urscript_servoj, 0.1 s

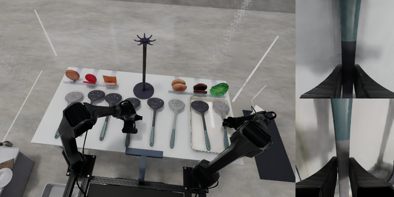R joints -43 109 -67 27 60 118, 291 -471 59, 23 33 -92, -7 94 32, 14. L joints -46 107 -58 18 41 117, 265 89 29, 20 7 -98, -7 100 6, 14. Camera -133 -40 913, 54 4 -84, 11 -99 3
servoj([-0.7588, 1.9013, -1.1763, 0.4785, 1.0483, 2.0548]) # right
rq_move(219) # right
servoj([-0.8062, 1.8644, -1.0119, 0.3152, 0.7115, 2.0477]) # left
rq_move(219) # left

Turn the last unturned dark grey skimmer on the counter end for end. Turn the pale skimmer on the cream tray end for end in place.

servoj([-0.7595, 1.8984, -1.1726, 0.4889, 1.0474, 2.0473]) # right
rq_move(255) # right
servoj([-0.8092, 1.8687, -1.0139, 0.3235, 0.7263, 2.0413]) # left
rq_move(255) # left
